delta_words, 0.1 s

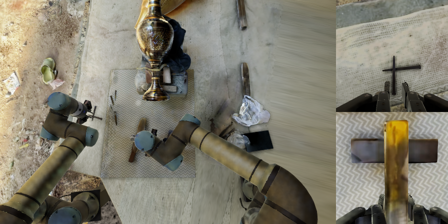R -80 984 24, 2 100 -1, -24 -1 -97, 38. L -445 1018 185, -1 100 1, 29 -1 96, 22. Camera 1104, 0 98 19, 100 0 0

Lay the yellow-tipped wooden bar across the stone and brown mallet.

R left 2 down 15 tipaway 0 close 38 L right 0 open 1
